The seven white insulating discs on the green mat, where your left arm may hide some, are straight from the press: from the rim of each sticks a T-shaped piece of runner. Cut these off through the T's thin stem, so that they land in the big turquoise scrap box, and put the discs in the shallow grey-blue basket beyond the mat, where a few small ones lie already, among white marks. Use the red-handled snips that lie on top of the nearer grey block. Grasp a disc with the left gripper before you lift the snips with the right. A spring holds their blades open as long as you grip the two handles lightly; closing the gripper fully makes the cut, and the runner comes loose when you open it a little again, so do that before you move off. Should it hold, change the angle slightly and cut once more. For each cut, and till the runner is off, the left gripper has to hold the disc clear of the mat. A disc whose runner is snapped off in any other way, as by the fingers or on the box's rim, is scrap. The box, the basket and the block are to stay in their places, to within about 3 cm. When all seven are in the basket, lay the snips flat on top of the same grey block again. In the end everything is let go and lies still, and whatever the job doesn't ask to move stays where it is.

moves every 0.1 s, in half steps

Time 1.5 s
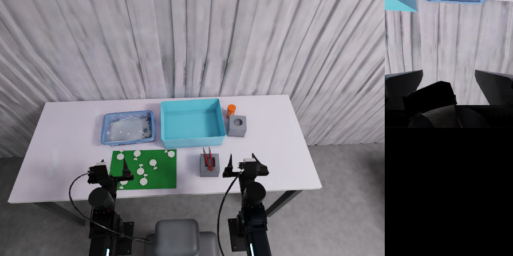C557 R549709356496504600400499496084 L422713352494504600400506494084

R491508509490498501500 L503510505488502498500
R483516518479494503500 L507520509478502497500
R476516525473492504500 L510530514468504495500
R470514528471492504500 L510536516462502495500
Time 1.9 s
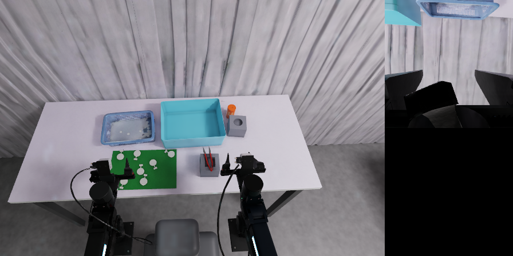C557 R546713360492520598400497493084 L424717354497521598400507495084

R465518529467492503500 L510538516460502494500
R469520530467492503500 L510538516460502496500
R472524528465494503500 L510538516460502496500
R468528526463492503500 L510540516460502496500
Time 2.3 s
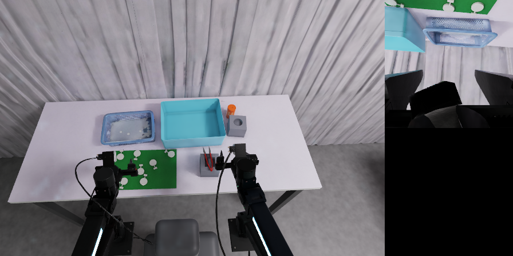C557 R540719365488543590401494489084 L427725357500547588401509495084

R466530525464492501468 L510540514460502498500
R464532523462492500468 L512542514460502498500
R465534521462494498481 L510542514460502498468
R465534519462494497500 L510544514460502498468
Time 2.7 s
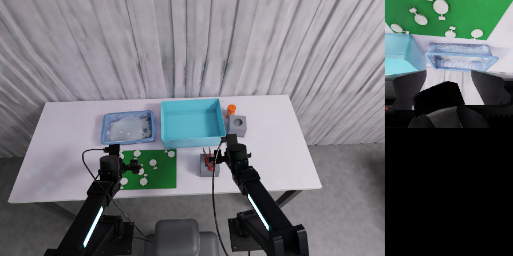C557 R534725370485564575401492487053 L429733359502569572401509494064

R467538515462494495500 L512546512460502498480
R467540515462496495500 L514548512460502498500
R468542512461496492500 L515550510460502500500
R468544510461496492500 L515550510460502500500
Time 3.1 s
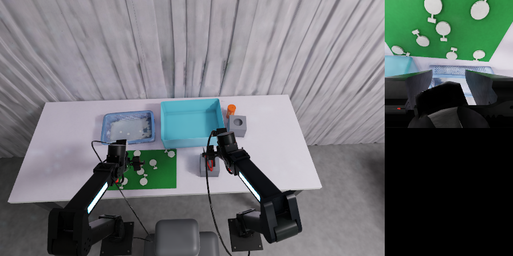C557 R528732374486581557401493485052 L431743362503586552400507494052

R469548506461496490500 L513554508458502500500
R469550504461498488500 L513558506457502502500
R471556504462498486500 L516564502457502502500
R473564504464498485500 L516566502457500502500
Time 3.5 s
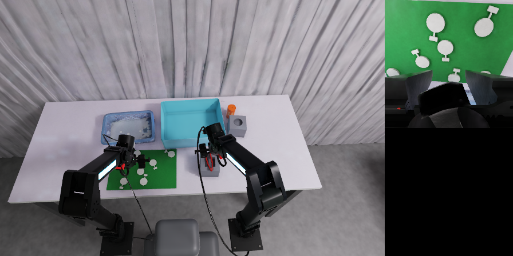C557 R521742376491593535401496484052 L434754364502597526400504493052

R484560500473498488500 L512564502463500503500
R492548497485500492500 L510556499469500504500
R498536500493500495500 L507548497475500502500
R498526502 L505534497482500501500
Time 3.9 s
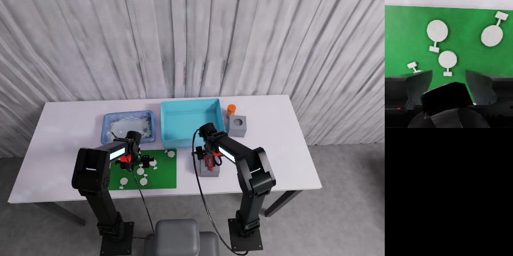C557 R520750375495597526401499483052 L436764365501600509400501493052

R497514504 L503528496488500500500
R500508502 L503526496492500501500
R500506500 L503524496494500501500
R502504498 L502522498
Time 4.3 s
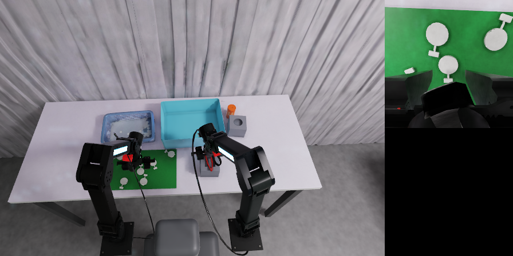C557 R519751376494596526401499483052 L436768365500600504400500493052

R502506498 L500520498494500499500
R502506498 L500520498
R500504498 L500520498
L500516498
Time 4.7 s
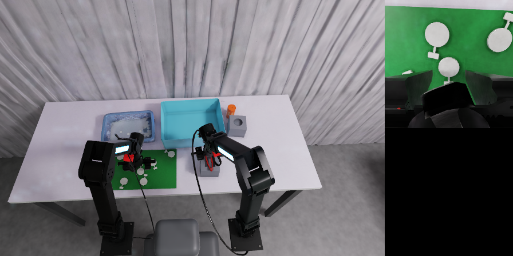C557 R519752375495597526401500483052 L437771365500600503400500493052

L498510498
L499506496
L499506494
L499506494
L499506494
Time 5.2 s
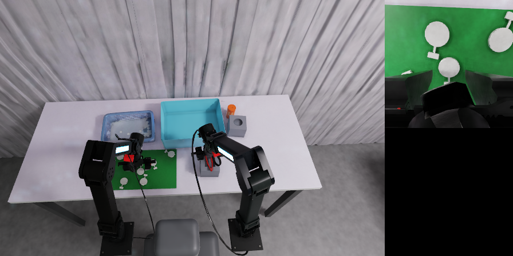C557 R519752375495597526401500483052 L437771365500600503400500493052

L499506496
L498504498
hold
hold
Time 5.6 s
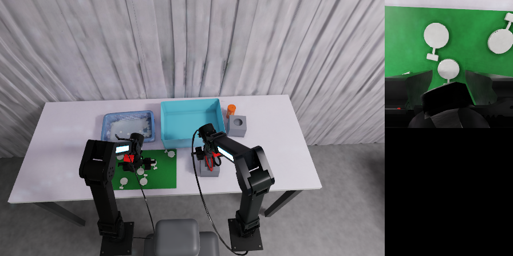C557 R519752375495597526401500483052 L437772365500600502400500493052

hold
L500504500
L500506500
L500508500
L500510500
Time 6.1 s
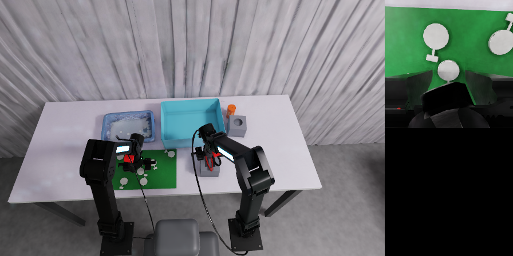C557 R519752375495597526401500483052 L437773364500600502400500493052

L500510500
L500510502
L499510504
L500510502
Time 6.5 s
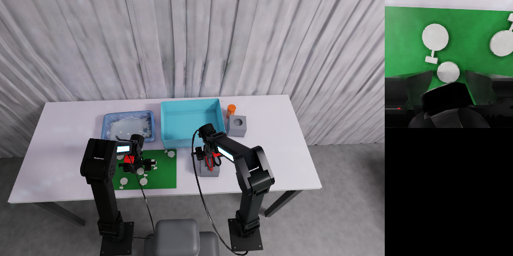C557 R519752375495597526401500483052 L437774364500600502400500493052

L500500500
hold
hold
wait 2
L500502500498500500460
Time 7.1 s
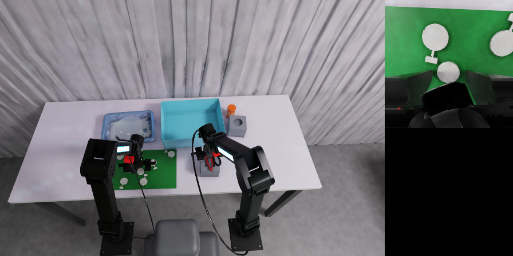C557 R519752375495597526401500483052 L436774365500600502400500493046

L500502500498500500460
L500502498498500500461
L500502498500500500466
L500502498500500500466
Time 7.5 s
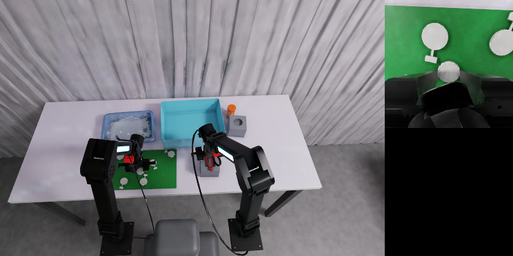C557 R519752375495597526401500483052 L436774365500600502400500493035

L500502498500500500466
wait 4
R500504500
R500508500
R500510502
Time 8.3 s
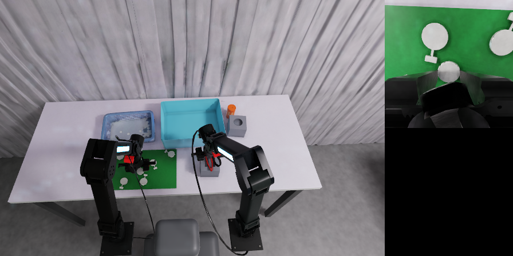C557 R520753375496597525401500483052 L436774365500600502400500493035

R499508504
R499508504
R499508504
R497508504
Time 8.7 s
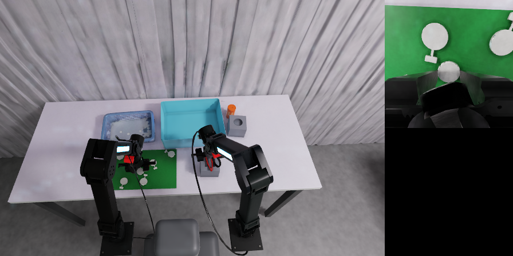C557 R520755375496597525401500483052 L436774365500600502400500493034

R499508504
R500508502
R500508502
R499510504
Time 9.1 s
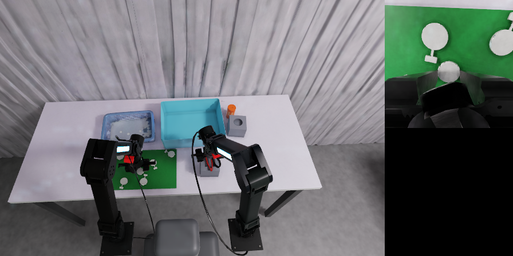C557 R520755375495597525401500483052 L436774365500600502400500493034

R500500500
R500500500
hold
hold
R500502498500500500473
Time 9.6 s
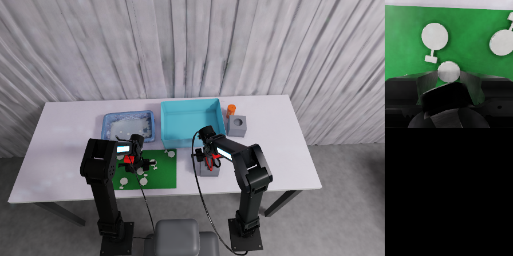C557 R519755375495596526401500483047 L436774365500600502400500493034

R500502498500500500473
R502502498498500500485
R504502499
R504502499
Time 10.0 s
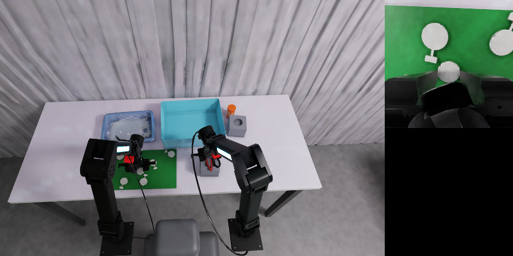C557 R519755375495596526401499483028 L436774365500600502400500493034

R504502499
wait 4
R502482500 L502480498500502500490
R500464500502498498500 L502458500500504500490
R492444513512484502500 L509438509510516499490
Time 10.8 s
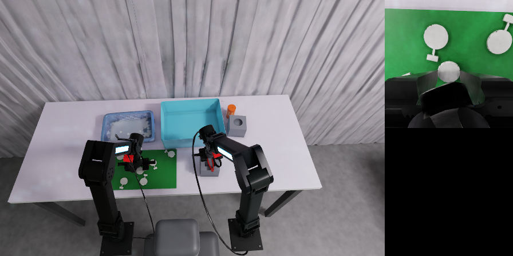C557 R521753374497597524402501483028 L437770365501600503400501495034

R482430526521470505500 L514430516518528499490
R477440533525462508500 L517442519522534501490
R475452533525458508500 L518454517522536501490
R475462535527456508500 L517462521524536501490
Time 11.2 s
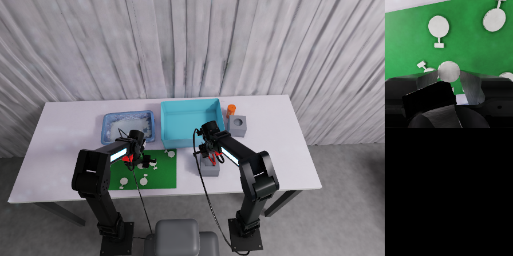C557 R519745379490594533407503462028 L440760367503599516401500516034

R473464534529456508500 L516460527526536502490
R473466534529456508500 L518460527528538504490
R470464536531456509500 L521460525528538504490
R470464536533456507500 L520462527528536504490
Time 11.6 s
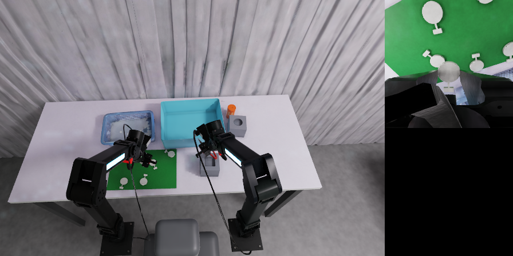C557 R517742383479588542419508441028 L443754371506595530407494537034

R470462536533456507500 L520460529530534504490
R470460538533456507500 L520460527529534506490
R470460536533456507500 L522460527531536507490
R469462536535456507500 L522462529531536507490
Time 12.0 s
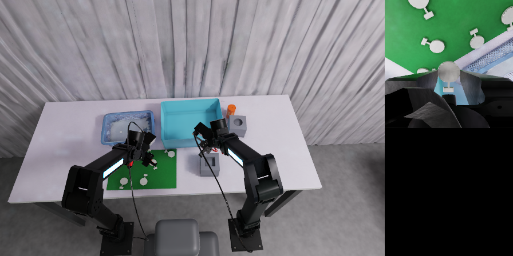C557 R515739388467581549436519426028 L446748374511589544418483555034

R469466534536456505500 L524460530531534507490
R469468536538458505500 L524460532531532509490
R469468534538458505500 L526460530533532509490
R469466534538458505500 L526462530533532509490
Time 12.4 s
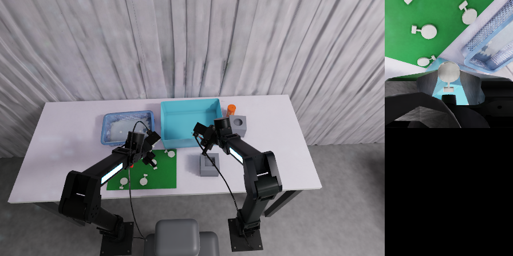C557 R512736394455571553455533417028 L450743378516581556432468566034

R469466534538458505500 L526462530535532511490
R469466534540460506500 L526462532535530511490
R467462536541460508500 L526462532535530511490
R467462536541460508500 L528462532537530511490
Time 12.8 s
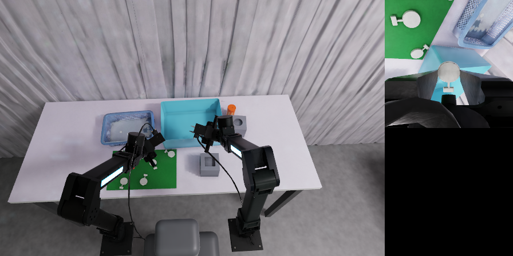C557 R509735399442561555472549417028 L453739383522571567448450569034

R469462534544462506500 L528464530537528511490
R469462532544462506500 L528462530539528512490
R469462532544462506500 L528462532539526512490
R469464532545464509500 L530464533539526512490
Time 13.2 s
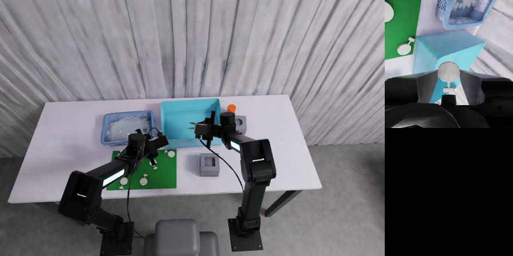C557 R506732406431547554487566426028 L457735387528558576465432565034

R469466530545466509500 L530464531538524514490
R472466528545466509500 L530464529538524514490
R472464528547466509500 L530464531540522514490
R472466526547468509500 L530466531541522512490
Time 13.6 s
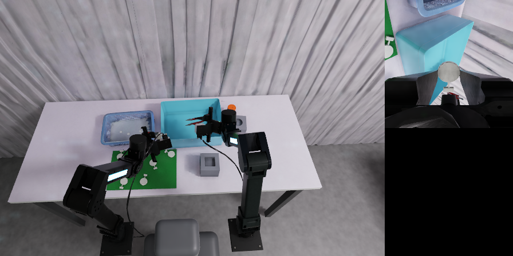C557 R503731412420532551496582442028 L462732392535544583481417552034

R472468524547470509500 L528466528543520512490
R472468526547470511500 L528464528542520514490
R474468527547472511500 L528462528542518514490
R474470523547474511500 L530462529542518514490
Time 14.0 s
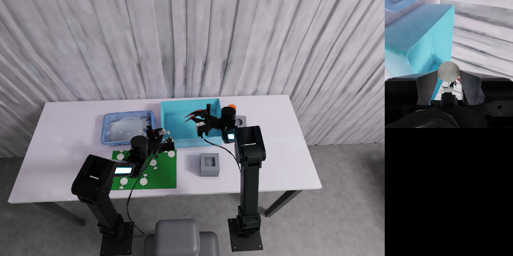C557 R499728419412515545498594465028 L467729397542528586495406533034

R474472523547474511500 L530462529545518513490
R476472523547476513500 L534462531545516513490
R477474521546478515500 L534462533545514513490
R479476517542480514500 L535464539541512512490
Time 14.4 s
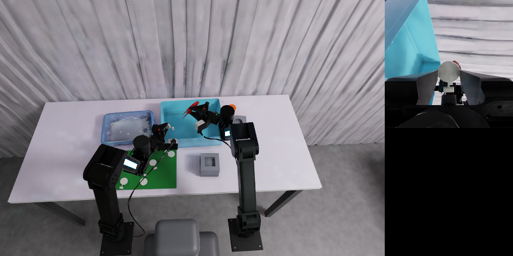C557 R496726426407497537494599492028 L472726403548511587506401509034

R482480512535482511500 L533470539533510509490
R483482508527486510500 L530476533525506506490
R486488500517490507500 L519482519518504505490
R489492494508492503500 L516486516510502501490
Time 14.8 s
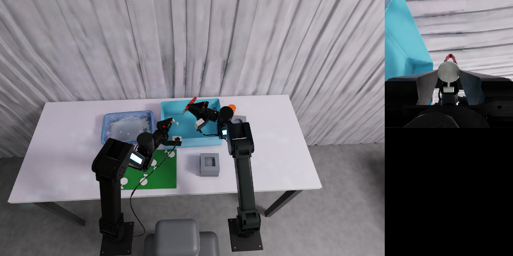C557 R494724429406487531488599506028 L477723408552502586511401495034

R491494491504494501500 L514488518506502499490
R493494491 L514490518
R493498491 L512494516504500499490
R493498493 L510494514
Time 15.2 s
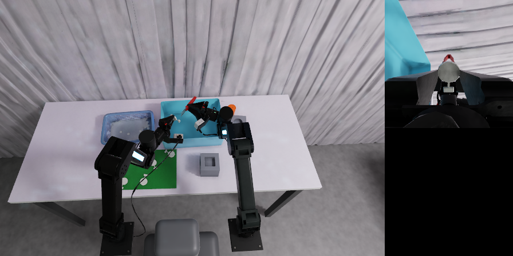C557 R494724428405487529488599507028 L479723411552500585511401493034

R495498493 L510494514
R496498497 L510492516
L506496511
L501498506
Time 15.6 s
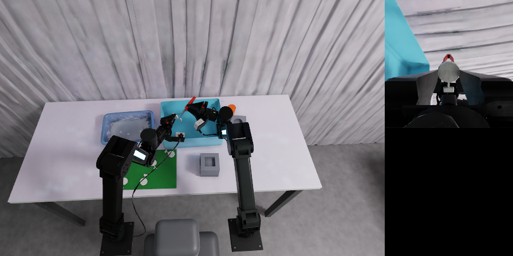C557 R493724428405486528488599508028 L480722413553499585511401492034

L499496504
L499496504
L499496504
L499496504
hold
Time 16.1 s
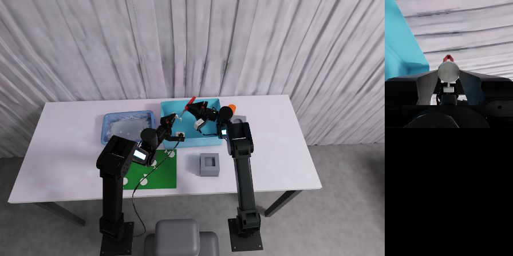C557 R493723428405486528488599508028 L480722413552499585511401492034

hold
hold
hold
L508504511
L514508518
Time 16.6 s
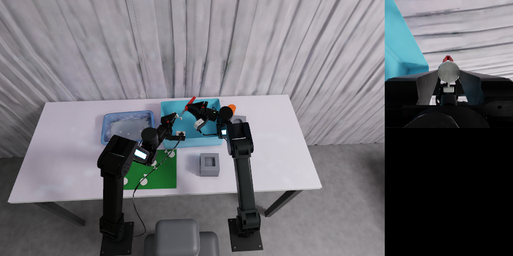C557 R493724428405486528488599508028 L481722415552499585511401492034

L510508514
L508504511
L508500515
L508500515
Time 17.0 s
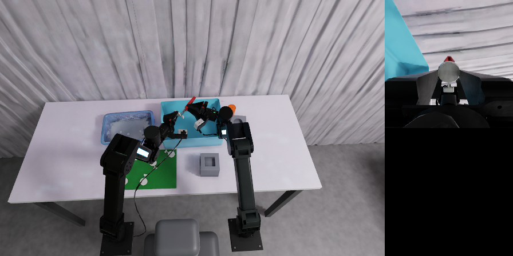C557 R493724428405486528488599508028 L483723418552499585511401492034

L506502511
L507502509
L508502511
L506502511
